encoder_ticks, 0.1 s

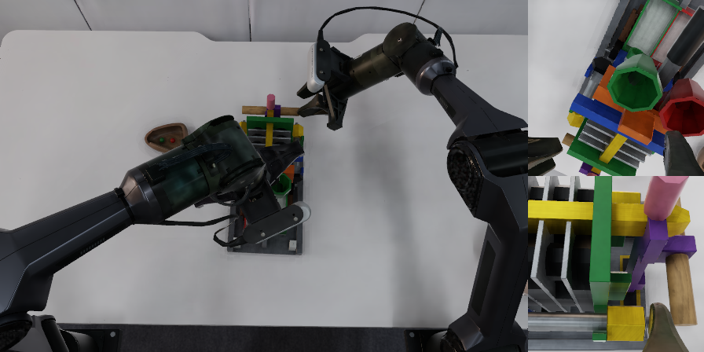R joints 11 127 -100 44 62 -96, 447 -83 149, 3 67 -74, 100 -5 -1, 34. L joints -56 97 -84 11 67 96, 243 12 250, 26 -12 -96, -39 90 -22, 22. Camera -1 1 858, 38 0 -92, -1 -100 0
2169,3489,913,2551,2759,952,34,1407,3153,1098,2168,2808,3144,22

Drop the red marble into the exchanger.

2181,3513,909,2561,2732,942,34,1483,3170,1086,2130,2811,3086,21
